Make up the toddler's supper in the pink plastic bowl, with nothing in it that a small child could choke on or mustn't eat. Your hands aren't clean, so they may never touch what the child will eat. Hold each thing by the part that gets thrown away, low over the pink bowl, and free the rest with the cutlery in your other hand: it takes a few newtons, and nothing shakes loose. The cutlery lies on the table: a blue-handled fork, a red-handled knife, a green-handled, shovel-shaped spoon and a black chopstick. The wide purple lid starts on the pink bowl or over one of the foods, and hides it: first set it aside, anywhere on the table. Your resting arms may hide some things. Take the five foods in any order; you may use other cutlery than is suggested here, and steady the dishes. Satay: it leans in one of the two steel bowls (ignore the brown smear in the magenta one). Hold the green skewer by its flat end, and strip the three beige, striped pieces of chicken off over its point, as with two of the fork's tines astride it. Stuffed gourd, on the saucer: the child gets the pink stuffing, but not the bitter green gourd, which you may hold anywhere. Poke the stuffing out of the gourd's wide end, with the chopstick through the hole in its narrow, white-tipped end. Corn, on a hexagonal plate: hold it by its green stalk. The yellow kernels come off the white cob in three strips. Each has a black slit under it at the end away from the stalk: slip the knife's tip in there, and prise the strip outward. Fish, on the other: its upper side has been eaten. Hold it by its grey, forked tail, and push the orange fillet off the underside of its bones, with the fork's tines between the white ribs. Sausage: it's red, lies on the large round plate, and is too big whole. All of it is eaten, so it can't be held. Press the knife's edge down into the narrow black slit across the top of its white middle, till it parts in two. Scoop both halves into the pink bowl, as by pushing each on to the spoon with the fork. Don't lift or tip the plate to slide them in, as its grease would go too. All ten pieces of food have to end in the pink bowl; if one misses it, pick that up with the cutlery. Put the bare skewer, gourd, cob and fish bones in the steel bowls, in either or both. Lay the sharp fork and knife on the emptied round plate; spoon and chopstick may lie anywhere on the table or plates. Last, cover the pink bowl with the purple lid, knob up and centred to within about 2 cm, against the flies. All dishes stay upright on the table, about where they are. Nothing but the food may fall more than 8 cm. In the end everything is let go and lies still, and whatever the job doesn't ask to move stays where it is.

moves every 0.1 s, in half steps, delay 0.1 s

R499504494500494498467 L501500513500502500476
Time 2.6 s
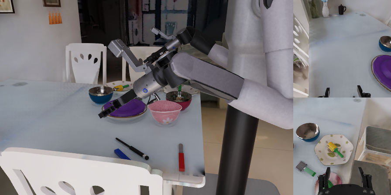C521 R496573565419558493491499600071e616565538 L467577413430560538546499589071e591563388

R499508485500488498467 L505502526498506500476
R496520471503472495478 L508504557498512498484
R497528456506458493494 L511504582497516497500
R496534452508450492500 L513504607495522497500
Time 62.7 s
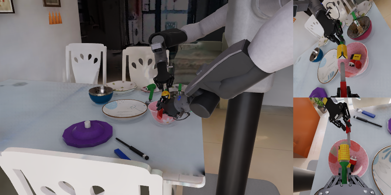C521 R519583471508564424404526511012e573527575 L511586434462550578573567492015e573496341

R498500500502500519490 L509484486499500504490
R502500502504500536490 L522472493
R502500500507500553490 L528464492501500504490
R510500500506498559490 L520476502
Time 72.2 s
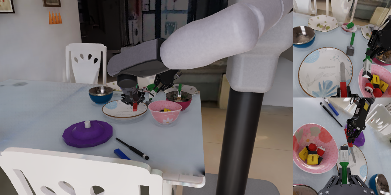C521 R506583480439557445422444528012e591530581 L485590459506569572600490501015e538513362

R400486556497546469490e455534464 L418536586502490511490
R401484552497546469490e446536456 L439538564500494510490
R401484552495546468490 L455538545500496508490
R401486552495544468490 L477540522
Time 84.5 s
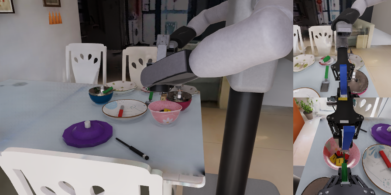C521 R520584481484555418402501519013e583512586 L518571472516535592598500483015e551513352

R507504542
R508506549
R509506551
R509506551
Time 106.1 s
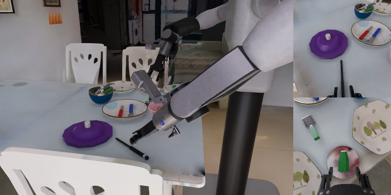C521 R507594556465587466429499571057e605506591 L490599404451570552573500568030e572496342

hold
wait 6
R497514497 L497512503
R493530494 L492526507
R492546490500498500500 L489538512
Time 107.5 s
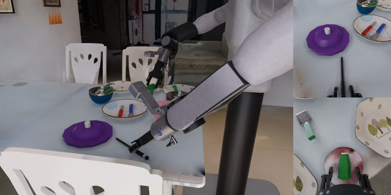C521 R506604554464587465429499570057e601510590 L488608406451571552572499569030e568502343

R498508498 L498504502
R498504500502500500460 L498502500500500502470
R498504500502500500460 L498504502500502502470
R498504498500500500460 L500502502500502500482
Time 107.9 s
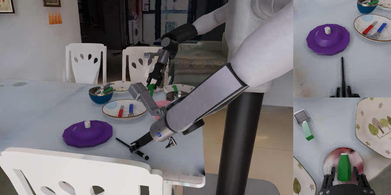C521 R505605554464587466429498571046e600511590 L488608406451570551572500569018e567503343

R500502498500500500467 L500502500500500500493
R500502498500500500467 L500502500500500500493
R500502500500500500467 L500502500500500500493
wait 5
R502488500 L502486500
R502472500 L502472500
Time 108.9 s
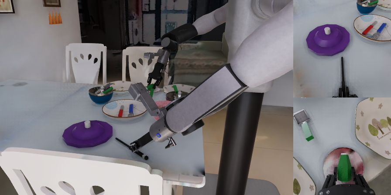C521 R505605554464587466429498571034e600511590 L488608406451570552573500569008e568502343

R498450489500498500490 L502452502498508500493
R494434480500496502490 L503438505496518499493
R496440442495490505490 L511428505492534500493
R501450412492486507490 L521426505488548499493
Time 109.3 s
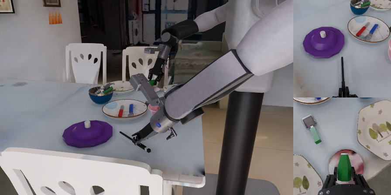C521 R506598552466587465428499570034e602509591 L490602406456572553577499564008e570498342

R504460386493482505490 L521424505486552499493
R505460376492480507490 L520424504485554501493
R504466368490478506490 L521426507485554501493
R506474368490478506490e466538486 L521428507486554499493
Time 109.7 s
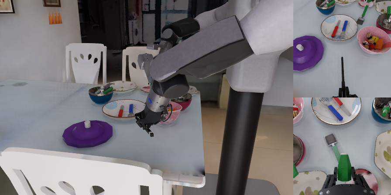C521 R508591532467584458421500561034e600509590 L498589408481579558596501529008e574494341

R507476366489478506490e461546481 L519430508488552499493
R511480365489478504490 L517434508489550502493
R511482367491478504490 L513452517491536502493
R509478365490478506490 L506470528496524501493
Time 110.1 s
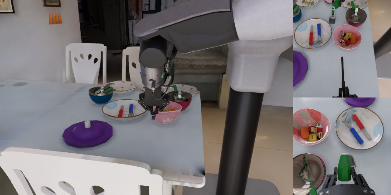C521 R510586502473580446412502547034e590518586 L505576408506586551599500488008e572495342

R509480365490478506490 L509488535498512500493
R511480367490478506490e441552450 L504498536
R509488373491480504490e444554445 L502500521
R511496375489480504490 L498498508
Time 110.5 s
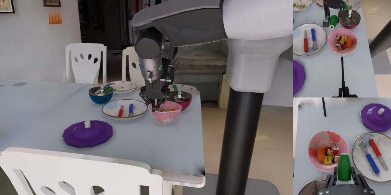C521 R512583476478576438406501534034e579527578 L506574414511586549598499481008e569497342

R509506383491482504490
R510512390491482502490
R507508420493486503490
R505504450498492502490e483522468
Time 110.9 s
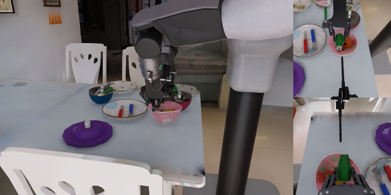C521 R514585454485571431402501522034e569534567 L507574415511586549598499481008e569497342

R498500479e496514483
R500496490
R496496499
R496496499
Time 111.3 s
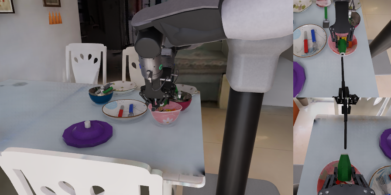C521 R515586450487571431402501520034e567537563 L506574415510586549598499481008e569497342

R496496499
R496496501
R496498501
R498498500
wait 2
L503504505499500504493
L507508508499500506493
L510508512
L509508514
L508508520
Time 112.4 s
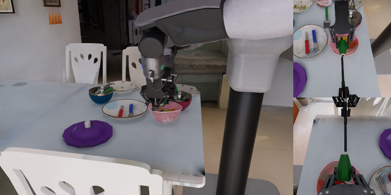C521 R514585450486571431402500520034e567537563 L506574417507587549598502481008e569497342

L509508523
L512508527
R501494494 L515510534
R504492491 L518510539
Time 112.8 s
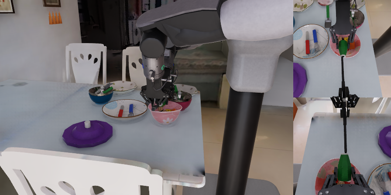C521 R514587451486572432402500521034e567537563 L506575419506588548598503483008e568498343

R505488487495496503490 L521508544505506497493
R508484481493496503490 L522506548505506497493
R509480477491496502490 L525506553505506495493
R510476472491494502490 L530506558507508495493
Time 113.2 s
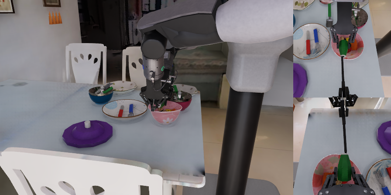C521 R513589454485574434403500523034e568536564 L505578422504589546599503485008e566499343

R511474468491494502490 L532504560509510496493
R511480476494494501490 L525504546505506497493
R508484481494496501490 L520504539503504497493
R509480479493496503490 L521502535505506497493
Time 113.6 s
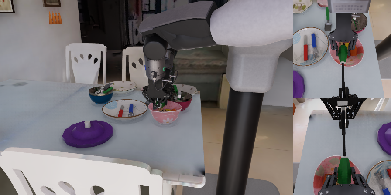C521 R513588453485573434402500522034e568537564 L507579428505588547599503484008e563501344

R509478475491494502490 L520498529507506497493
R509482477494496501490 L513494505505506497493
L499496475
L492490451
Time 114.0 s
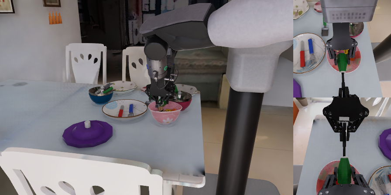C521 R514585450486571431402500520034e567537563 L510578432508587549598502480008e563501345

L487484436
L486482425
L485482427
L488486442
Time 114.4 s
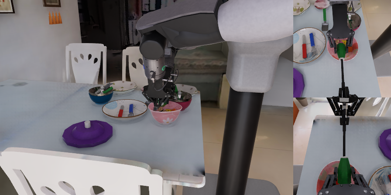C521 R514585450486571431402500520034e567537563 L508576420509587549598502479007e567498343

L491488459
L496494479
L498498491
hold
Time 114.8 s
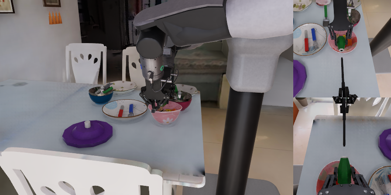C521 R514585450486571431402500520034e567537563 L506574413508587549598502480007e570496342

hold
L502500509
L504502517500500498493
L505502524501500496493
L505502526
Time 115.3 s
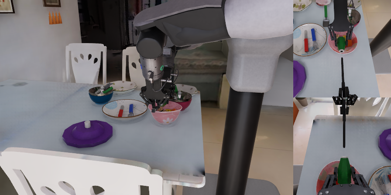C521 R514585450486571431402500520034e567537563 L506574414509587549598501481007e569497342

L504504521
L504504517
L504502509
L503502503
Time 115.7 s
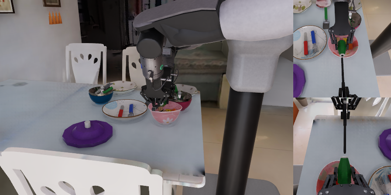C521 R514585450486571431402500520034e567537563 L507575418510587549598500481008e568498343

hold
hold
L503502507498500498493
L504504511
L505504513
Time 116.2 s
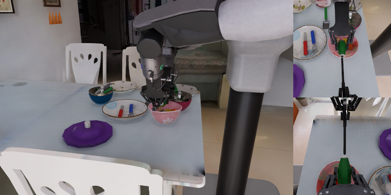C521 R514585450486571431402500520033e567537563 L507575419510587549598499481008e567498343

L505504513
L504504509
L504504509
L504504511
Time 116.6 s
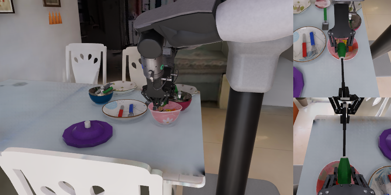C521 R514585450486571431402500520033e567537563 L508575421510587549598499481008e566499343

L503504513
L503506513
L505506513
L505504513
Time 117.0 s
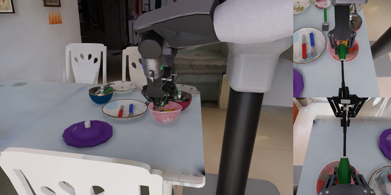C521 R514585450486571431402500520033e567537563 L508576423510587549598499481008e565499344

L505504513
L505506513
L505506513
L505506513
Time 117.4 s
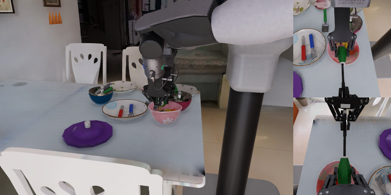C521 R514585450486571431402500520033e567537563 L508577426510587549598499481008e564500344

L505506513
L505504513
L505504513
L505506513
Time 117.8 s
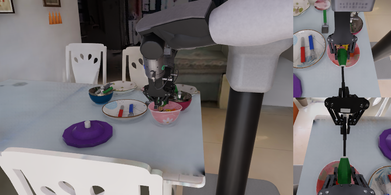C521 R514585450486571431402500520033e567537563 L509577428510587549598499481008e563501344

L505506513
L505504513
L505504513
L505506513
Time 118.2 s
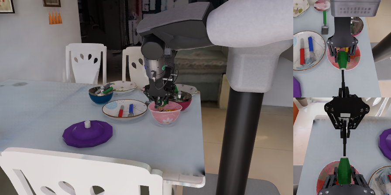C521 R514585450486571431402500520033e567537563 L509578430510587549598499481008e562502345

L505506513
L505506513
L505504513
L505504513
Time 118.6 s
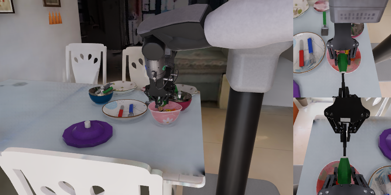C521 R514585450486571431402500520033e567537563 L510579433510587549598499481008e561503345

L505506513
L503504513
L503502507
hold
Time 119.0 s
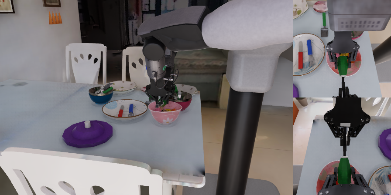C521 R514585450486571431402500520033e567537563 L510580435510587549598499481008e559503346

hold
hold
L499498487
L496494472
L493488456
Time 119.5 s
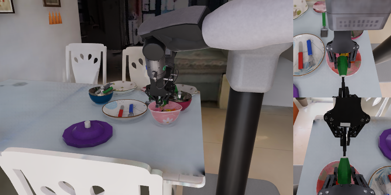C521 R514585450486571431402500520033e567537563 L510579434510587549598499480008e560503346

L491486449
L488484444
L488484444
L488484444
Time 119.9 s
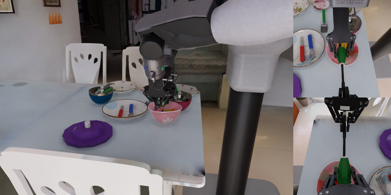C521 R514585450486571430402501520033e567537563 L509577425511587549598499480007e565500344

L488484444
L482498453502492500493
L475510464506486501493
R500488502 L466544476512474501493
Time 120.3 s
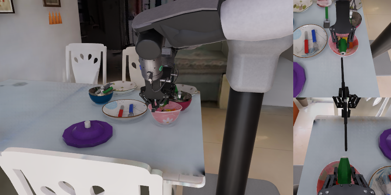C521 R514585450486571430402501520033e567537563 L505575415509586550599500483007e568498343

R500474502 L456570484518464500493
R508468512504498501490 L450598483523456499493
R517472526510498500490 L442610483525450499493
R533486554521500496490 L457606482521456496493
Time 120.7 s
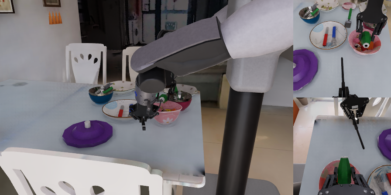C521 R515581452487573433402500520033e567535565 L494588413490577564599503511007e567500343

R547498576530500494490 L468592487517466498493
R558504592538500494490 L484570490509480498493
R566508602542500493490 L499554494503494497493
R563508598540498494490 L500532498
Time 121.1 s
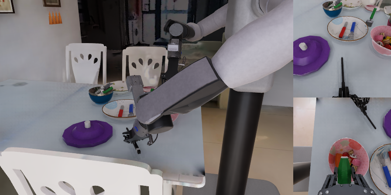C521 R526582468490587452402500521033e568527571 L487604411477570568595500531007e562506345

R558508592536498494490 L500518498e502518502
R553516585534500495490 L500510500500498500520e506512501
R538522590535500499490 L502506498500498500520
R526534561525498499490 L502502498500500500516
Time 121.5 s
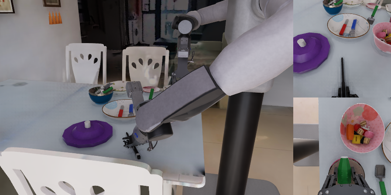C521 R538585486495597475402500521033e566511577 L487608411477570568595500532017e562509346

R513544536515498499490e487472495
R509546514507500497490e487486493 L500484500
R503540507 L500470500
R502528500 L498462500
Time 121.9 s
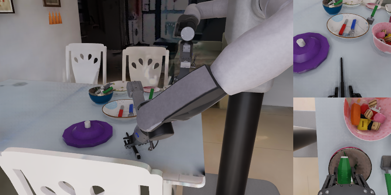C521 R540593493495599484402499520033e564504576 L488607411477570568595500532026e562509346

R504518501 L496460499
R504510499498500500514e487472493 L496474499
R502506498498500500512e484464490 L498488500
R497500505502498500510
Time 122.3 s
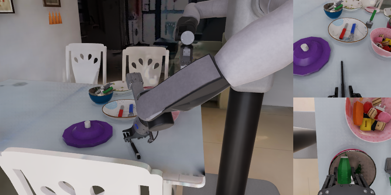C521 R541597492496599483402500521034e563504576 L488601411477570568595500532026e564506345

hold
hold
hold
hold
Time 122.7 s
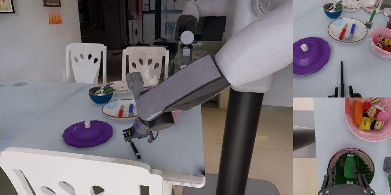C521 R541596493496599484402499520044e561501575 L488601411477570568595500532026e564505345

hold
hold
hold
R500486500 L489498506500500500520
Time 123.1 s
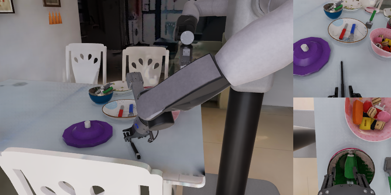C521 R541597493496599484402499520044e561500575 L488601411477570568595500532026e564506345

R500470500 L477494509498500500520
R498442500 L450484524498500500512
R496420501e509438506 L427478533
R491424521495508505500e534432524 L404470545498500502500
